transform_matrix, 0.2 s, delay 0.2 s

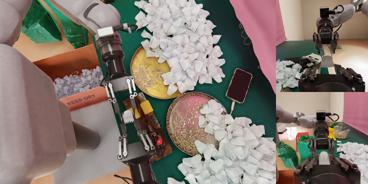R 271 -68 273, 6 96 -26, 100 -7 0, 24. L 269 -67 244, -6 -98 -21, -100 6 0, 36. Camera 268 -161 744, 10 30 -95, 95 -32 0
right matrix: 0.019 0.998 0.064 0.271 0.256 -0.067 0.964 -0.068 0.967 -0.002 -0.256 0.273; gripper: 0.024
left matrix: -0.013 -0.998 -0.064 0.269 -0.207 0.065 -0.976 -0.067 0.978 0.000 -0.208 0.244; gripper: 0.036

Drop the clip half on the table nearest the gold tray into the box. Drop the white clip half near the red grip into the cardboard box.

right matrix: 0.021 0.998 0.057 0.268 0.254 -0.061 0.965 -0.082 0.967 -0.006 -0.255 0.287; gripper: 0.045
left gripper: 0.029
